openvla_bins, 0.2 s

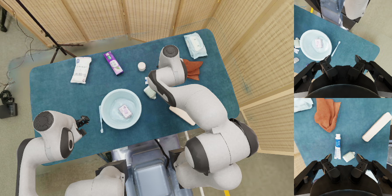R 105 -128 1105, 1 23 97, 8 97 -23, 85. L -346 154 923, 0 23 97, -78 61 -14, 85. Camera 1227, 0 -24 -97

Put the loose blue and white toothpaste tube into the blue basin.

118 123 156 128 129 131 255 128 128 128 128 128 128 255
